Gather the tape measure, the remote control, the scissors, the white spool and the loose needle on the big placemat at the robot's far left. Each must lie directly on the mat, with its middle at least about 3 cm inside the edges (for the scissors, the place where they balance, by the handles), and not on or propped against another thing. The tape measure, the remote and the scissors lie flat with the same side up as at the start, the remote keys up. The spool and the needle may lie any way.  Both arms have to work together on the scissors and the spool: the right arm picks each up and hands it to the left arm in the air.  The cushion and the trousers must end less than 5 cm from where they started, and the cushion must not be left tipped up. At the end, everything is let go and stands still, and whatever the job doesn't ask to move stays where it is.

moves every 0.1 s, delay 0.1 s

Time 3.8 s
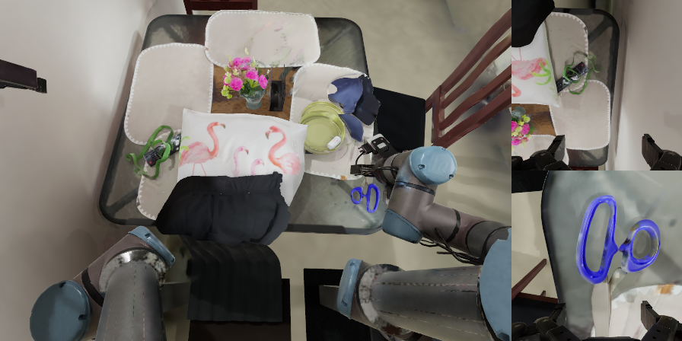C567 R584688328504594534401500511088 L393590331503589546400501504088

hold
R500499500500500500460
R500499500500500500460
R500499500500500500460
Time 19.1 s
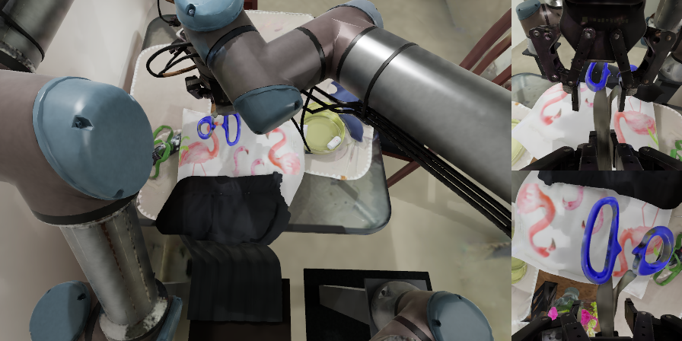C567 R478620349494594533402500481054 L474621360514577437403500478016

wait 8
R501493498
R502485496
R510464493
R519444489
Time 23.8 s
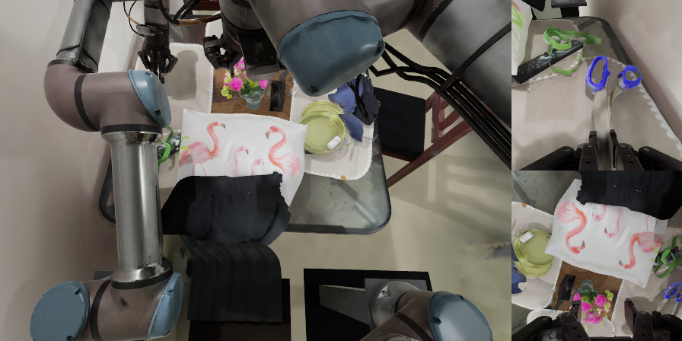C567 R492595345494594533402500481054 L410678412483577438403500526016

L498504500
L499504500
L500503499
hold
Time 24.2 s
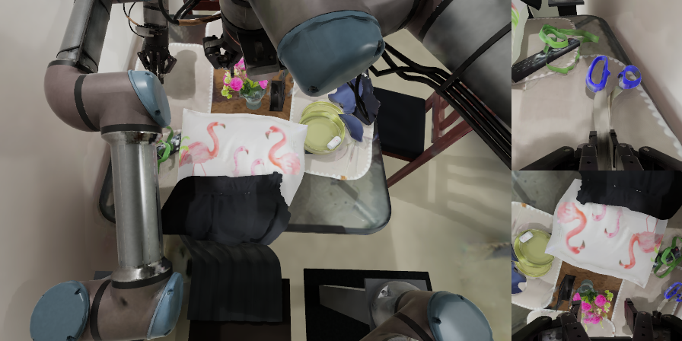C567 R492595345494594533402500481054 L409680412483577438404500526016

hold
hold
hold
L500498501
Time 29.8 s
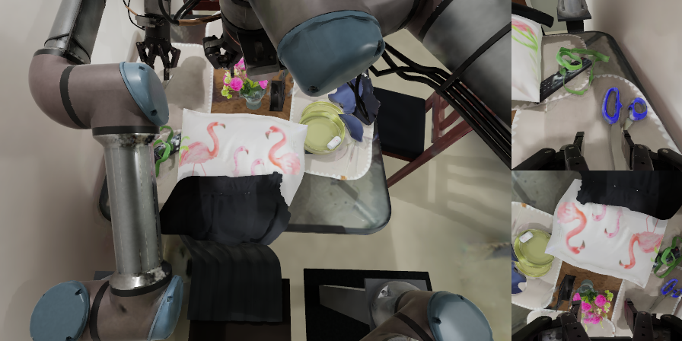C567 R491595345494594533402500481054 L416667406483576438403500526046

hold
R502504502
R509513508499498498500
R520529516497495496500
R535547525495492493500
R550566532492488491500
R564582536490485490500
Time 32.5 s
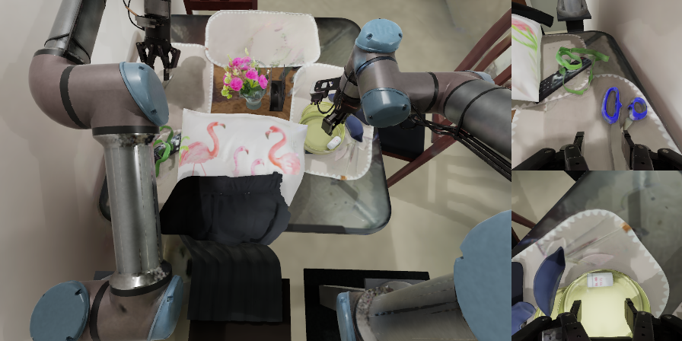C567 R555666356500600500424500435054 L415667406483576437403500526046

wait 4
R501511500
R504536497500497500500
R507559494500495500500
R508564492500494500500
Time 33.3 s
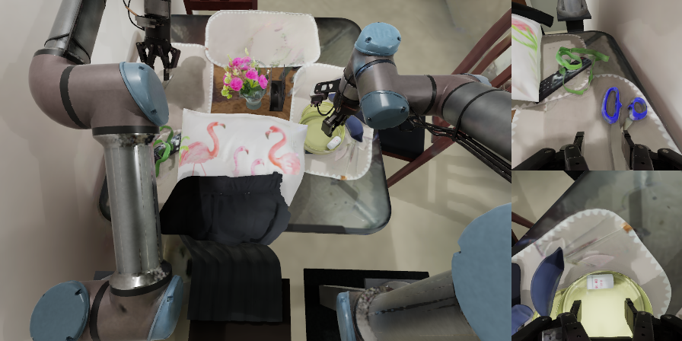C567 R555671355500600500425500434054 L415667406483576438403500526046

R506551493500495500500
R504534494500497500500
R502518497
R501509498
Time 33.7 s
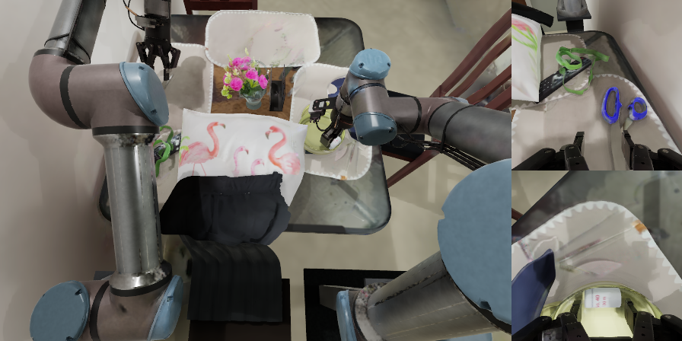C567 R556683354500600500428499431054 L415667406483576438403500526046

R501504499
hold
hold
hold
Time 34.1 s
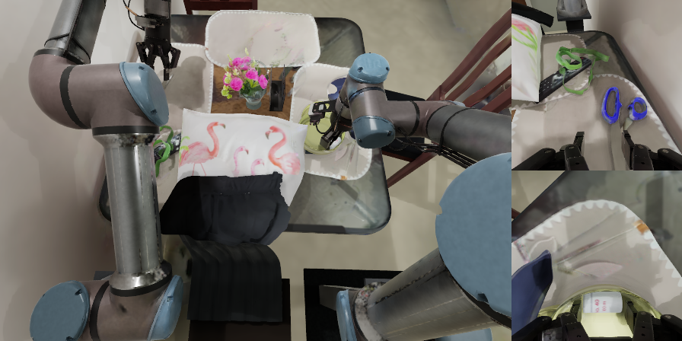C567 R557684353500600500428500431054 L415667406483576438403500526046

hold
hold
R500499501500500500460
R500499500500500500460
R500499500500500500460
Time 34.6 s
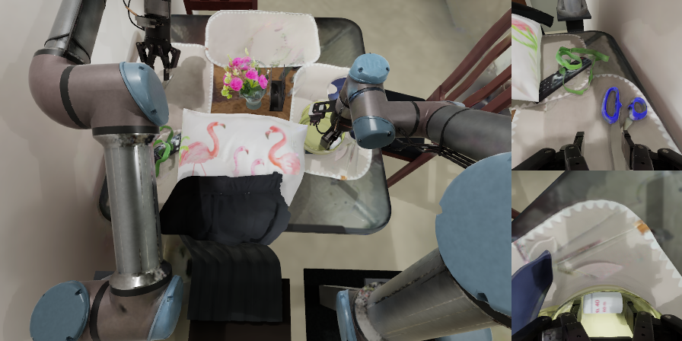C567 R557684353500600500428500431054 L415667406483576438403500526046

hold
R500499501500500500460
R500499501500500500460
R500499501500500500460
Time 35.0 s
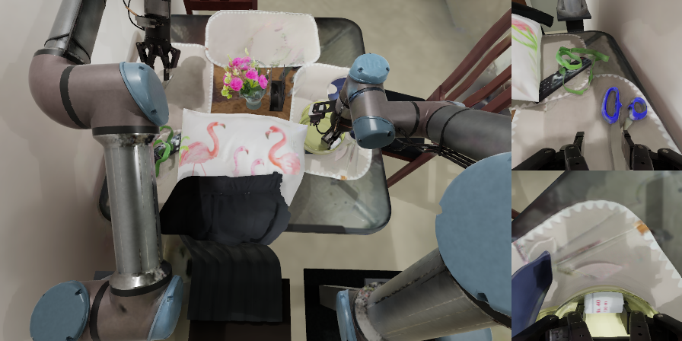C567 R557684353500600499428499431044 L415667406483576438403500526046

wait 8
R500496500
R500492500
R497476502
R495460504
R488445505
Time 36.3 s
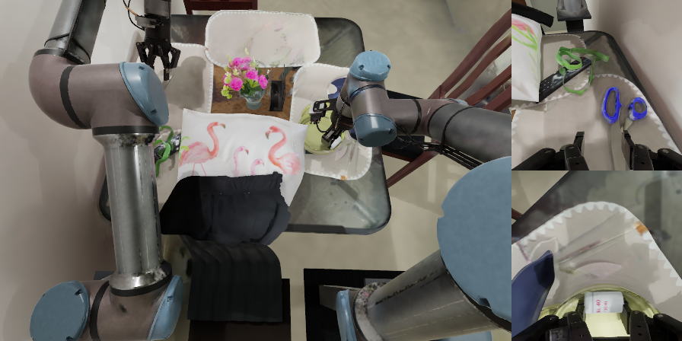C567 R557682353500600499428499431044 L415667406483576438403500526046

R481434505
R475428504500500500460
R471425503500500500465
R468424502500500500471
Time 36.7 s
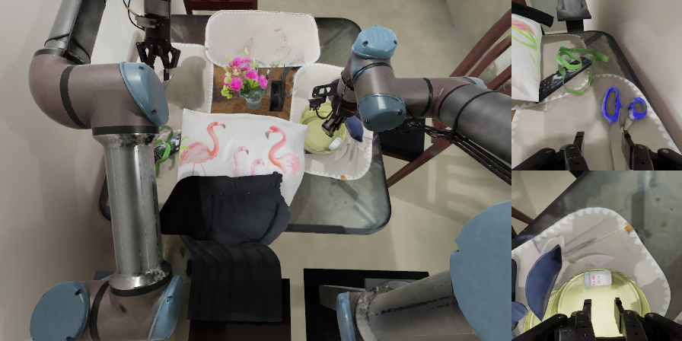C567 R552665355500600499428499431024 L415667406483576438403500526046

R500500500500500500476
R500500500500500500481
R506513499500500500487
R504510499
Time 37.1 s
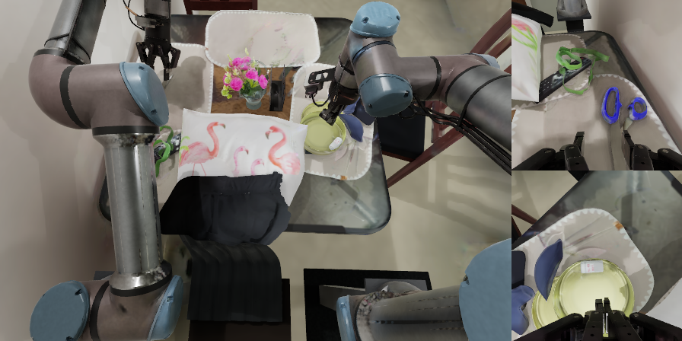C567 R550659356500600500428500431000 L415667406483576438403500526046

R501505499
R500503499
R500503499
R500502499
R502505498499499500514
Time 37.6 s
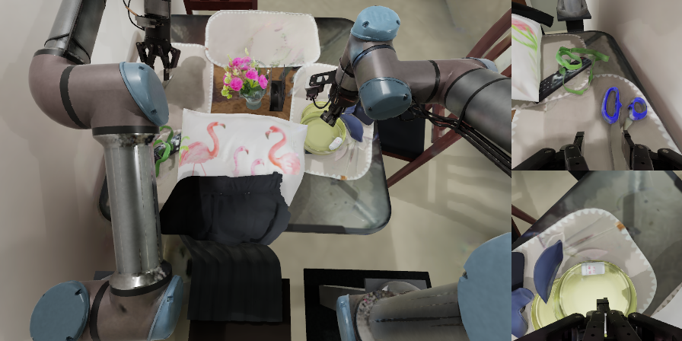C567 R550660356500600500428500431000 L415667406483576438403500526046

R505507498500499500512
R506508498500498500512
R507509498500498500525
R507509498500498500513
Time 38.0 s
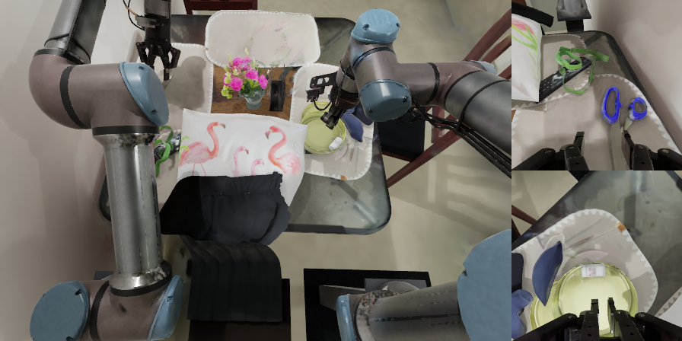C567 R551661355500600500429499430013 L415667406483576438403500526046

R507508498500498500513
R506507499500498500513
R506507499500498500514
R505506499500498500513
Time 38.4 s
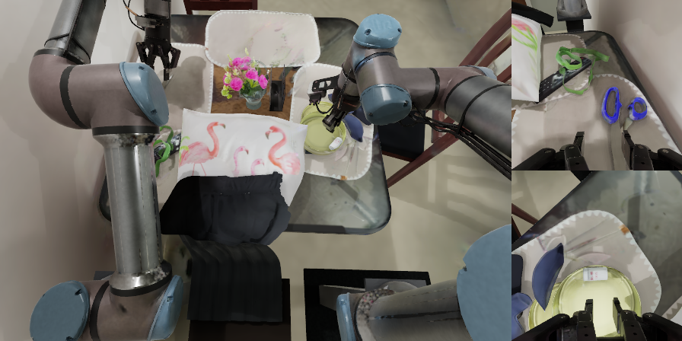C567 R553663355500600500430499429026 L415667406483576438403500526046

R505506499500498500513
R504505499500499500513
R504505499
R504504499500499500500
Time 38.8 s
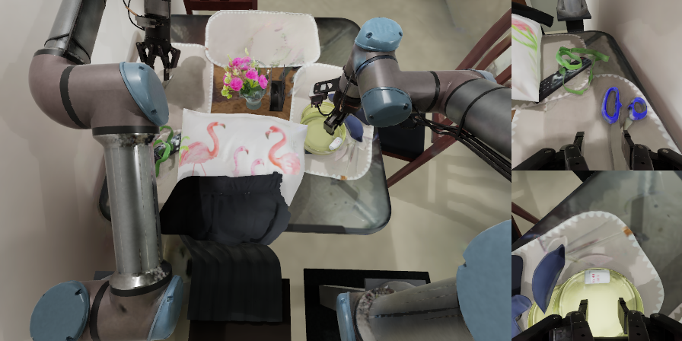C567 R554665354500600500431499428038 L415667406483576438403500526046

R503503499
R503503499500499500513
R503503499500499500513
R503503500500499500513
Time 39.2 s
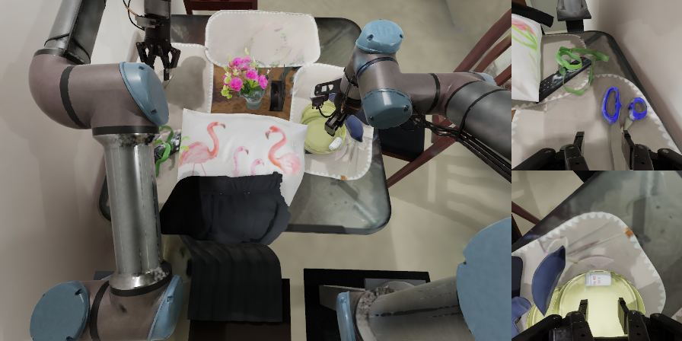C567 R555666354500600500431499427039 L415667406483576438403500526046

R503503500500499500512
R503503500
R503503499
R503503499
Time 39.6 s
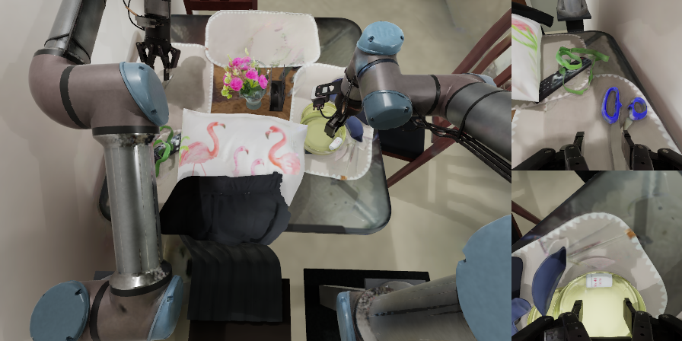C567 R555666354500600499432499427051 L415667406483576438403500526046

R503503499
R502503499500499499500
R502503500
R502502500
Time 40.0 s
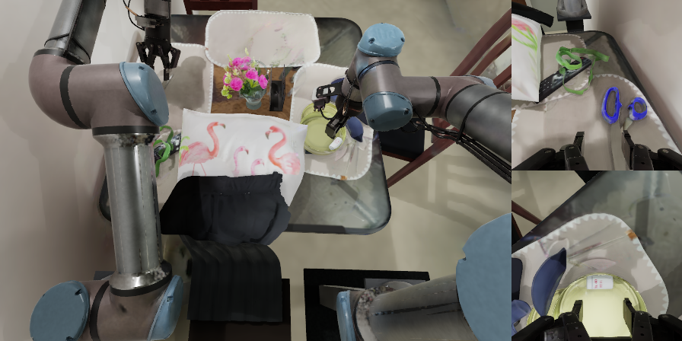C567 R556667354500600499432499427051 L415667406483576438403500526046

hold
hold
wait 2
R501517499
R505549496500499500500
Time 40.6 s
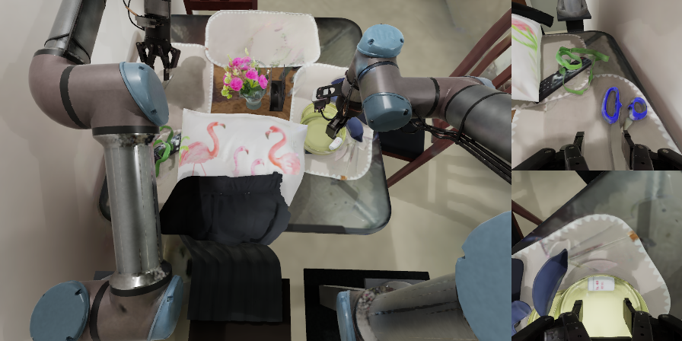C567 R556668354500600499432500426051 L415667406483576438403500526046

R507564493
R507556493
R505539495
R503522496
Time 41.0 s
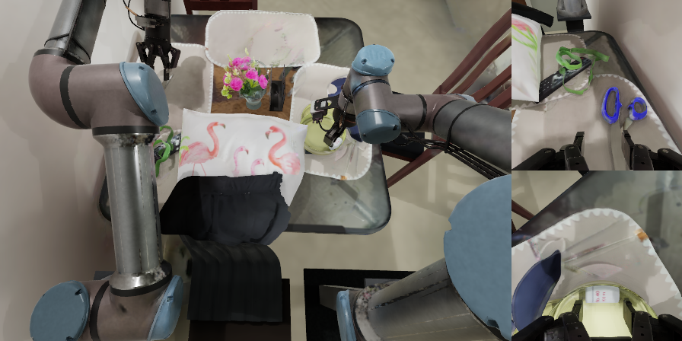C567 R558681352500600499433500426051 L415667406483576438403500526046

R502511498
R501505499
R501502500
hold
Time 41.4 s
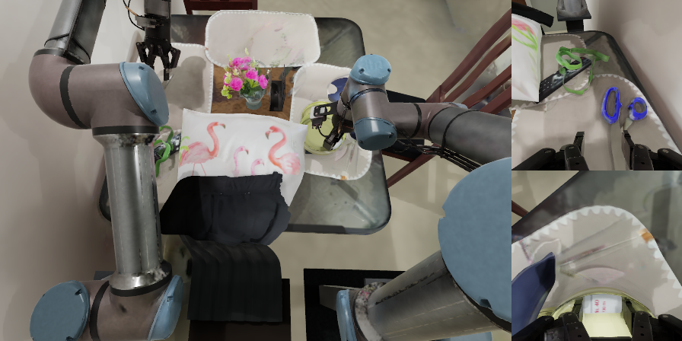C567 R558684352500600499433500426051 L415667406483576438403500526046

hold
hold
hold
R500499500500499501460
R500499500500499501460
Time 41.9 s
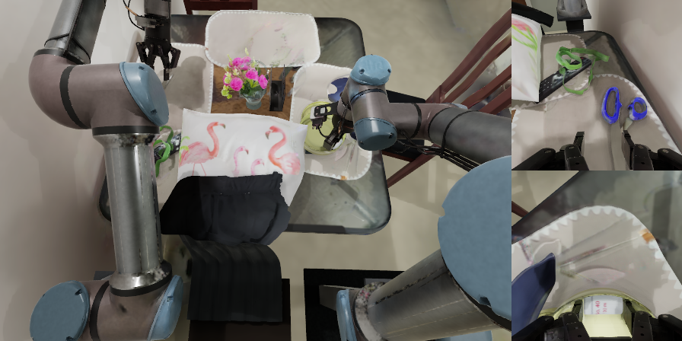C567 R558684352500600499433500426051 L415667406483576438403500526046

R500499500500499501460
hold
R500499500501500500460
R500499500501500500460
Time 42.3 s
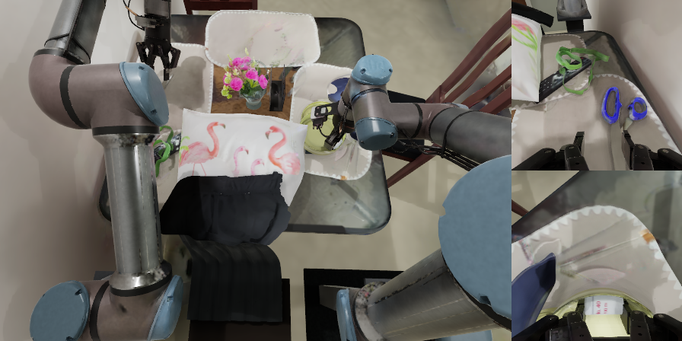C567 R558684352500600499434499425044 L415667406483576438403500526046

R500500500501500500460
hold
hold
hold
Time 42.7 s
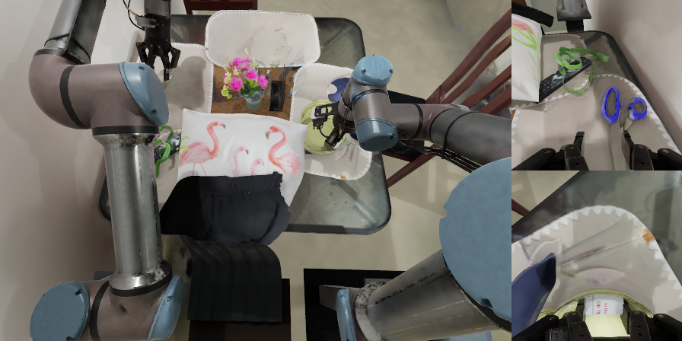C567 R558684352500600500434500425044 L415667406483576438403500526046

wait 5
R499496501
R498492501
R496476504
R493460506
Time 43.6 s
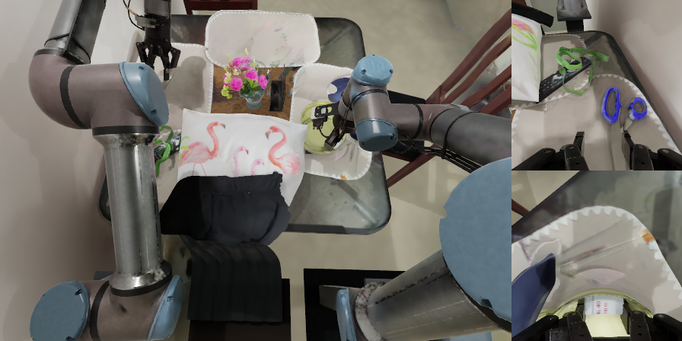C567 R558683352500600500434500425044 L415667406483576438403500526046

R487445507
R481433506
R475427505
R471423504
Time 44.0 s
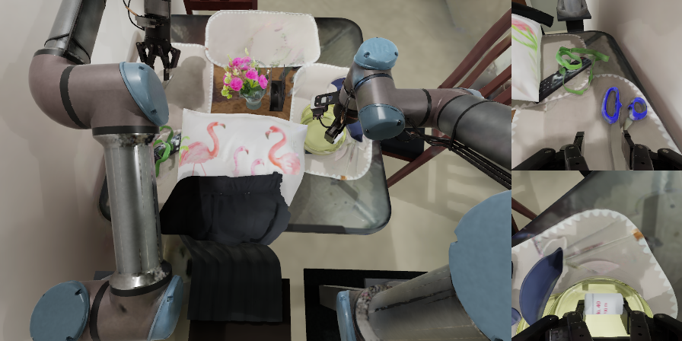C567 R555670354500600500434500425044 L415667406483576438403500526046

R468422503
R466421502
R472436501
R478451501
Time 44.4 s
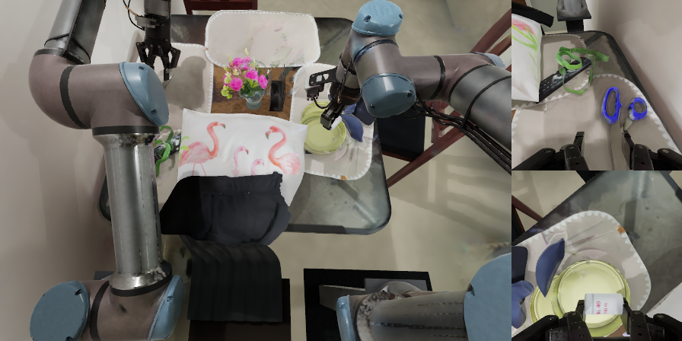C567 R548654354500600500434500425044 L415667406483576438403500526046

R486469500
R492482500
R495490500
R497494501
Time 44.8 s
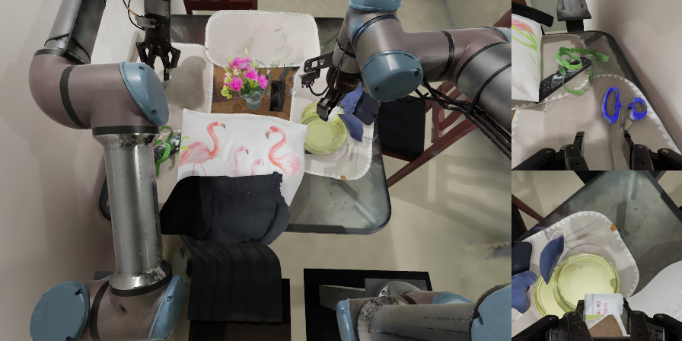C567 R544645354500600500434500425044 L415667406483576438403500526046

R498496501
R499497501
hold
hold
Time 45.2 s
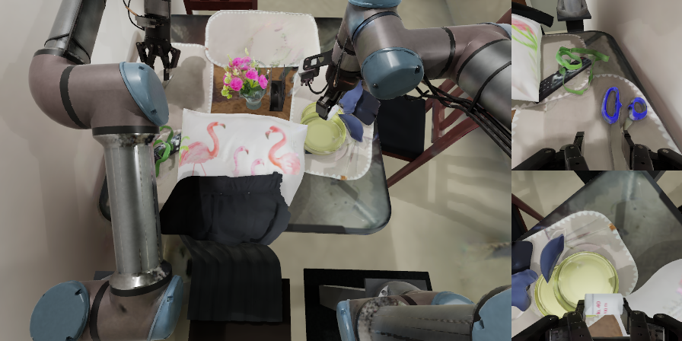C567 R544644355500600500434500425044 L415667406483576438403500526046

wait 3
R498501501
R490502506503501501490
R479502513507502502490
R464502521511503504490
R448501527515504507490
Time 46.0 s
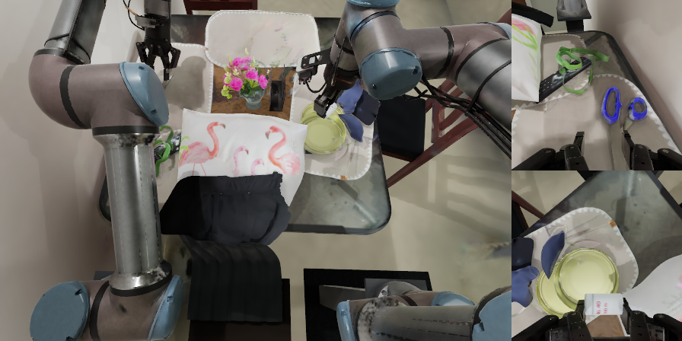C567 R541643357499600504433502426044 L415667406483576438403500526046

R433499531519504510490
R418495532522504513490
R406491530524504516490
R396486526524504519490
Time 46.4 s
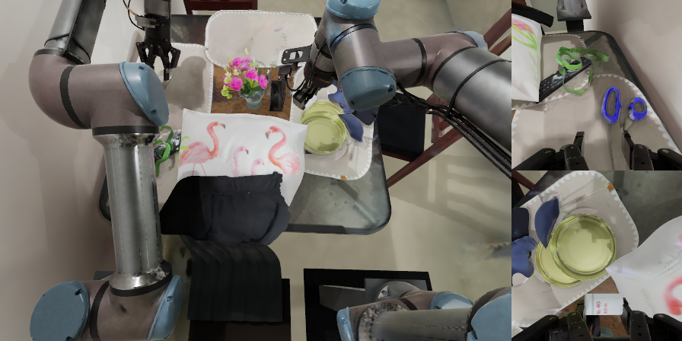C567 R524642365491597521430509429044 L415667406483576438403500526046

R389481519524503522490
R386476510523502524490
R386473500522501526490
R390470491520500526490
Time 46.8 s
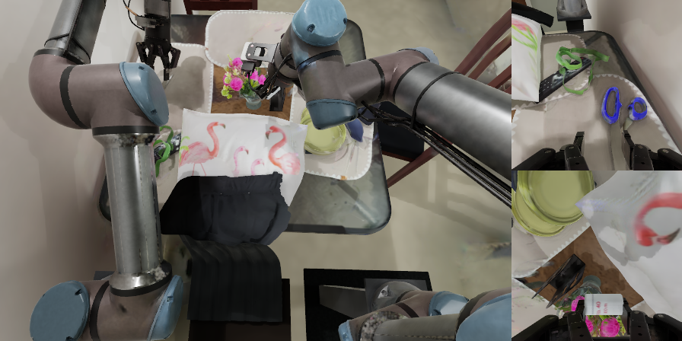C567 R501638370477589539427511433044 L415667406483576438403500526046

R397469483518499526490
R407470477515498525490
R420473475512497522490
R436478476509497518490
